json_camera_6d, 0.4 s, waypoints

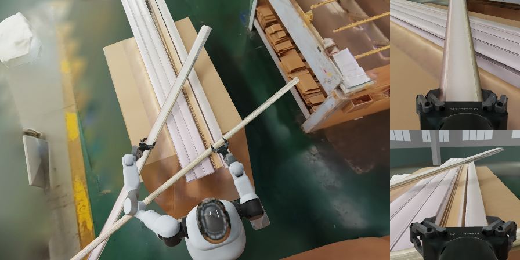R 163 78 1700, -41 -66 63, 89 -44 12, 102. L -361 80 1816, 38 -50 78, 90 37 -21, 84. Camera 1750, -6 -38 -92
{"right": {"position": [0.163, 0.078, 1.700], "rotation": [-0.195, -0.614, -0.765, 0.892, -0.436, 0.123], "gripper": 0.102}, "left": {"position": [-0.361, 0.080, 1.816], "rotation": [0.187, -0.782, -0.595, 0.905, 0.374, -0.206], "gripper": 0.084}}

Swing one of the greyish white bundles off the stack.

{"right": {"position": [0.163, 0.078, 1.700], "rotation": [-0.195, -0.614, -0.765, 0.892, -0.436, 0.123], "gripper": 0.102}, "left": {"position": [-0.479, 0.067, 1.841], "rotation": [-0.041, -0.826, -0.562, 0.998, -0.011, -0.058], "gripper": 0.043}}
